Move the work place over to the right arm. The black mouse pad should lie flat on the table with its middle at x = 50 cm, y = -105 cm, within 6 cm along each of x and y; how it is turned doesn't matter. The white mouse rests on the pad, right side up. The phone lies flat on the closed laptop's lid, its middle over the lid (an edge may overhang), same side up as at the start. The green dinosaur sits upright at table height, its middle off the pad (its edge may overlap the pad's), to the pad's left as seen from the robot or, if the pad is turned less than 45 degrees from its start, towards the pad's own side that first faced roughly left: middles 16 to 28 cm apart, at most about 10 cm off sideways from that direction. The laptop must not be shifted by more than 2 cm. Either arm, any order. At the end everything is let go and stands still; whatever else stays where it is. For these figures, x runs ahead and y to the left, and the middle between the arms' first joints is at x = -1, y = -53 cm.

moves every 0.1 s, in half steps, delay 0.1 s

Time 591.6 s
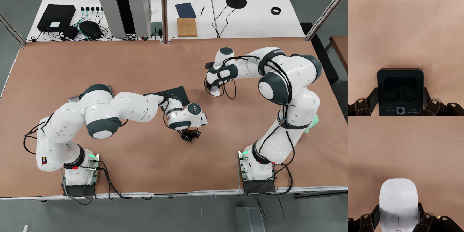C564 R570786438500600500598500521062e603642354 L526802360500600500587500451073e429670336

L500406500
L498392500
L496416498
L496448498
L494482498
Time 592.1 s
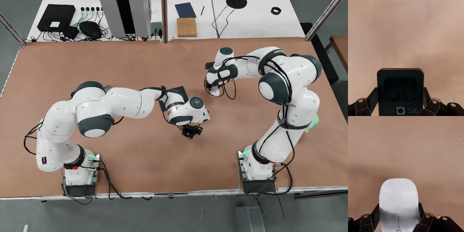C564 R570786438500600500598500521062e603642354 L527787361500600500587500451073e425664335

L494504496
L494512496
L496510498
L500506498
L504502500
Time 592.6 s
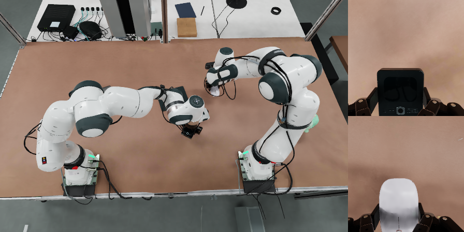C564 R570786438500600500598500521062e603642354 L525786360499600499587501451073e424662335

L506500500
L506500500
L506500500
L504500500
hold
hold
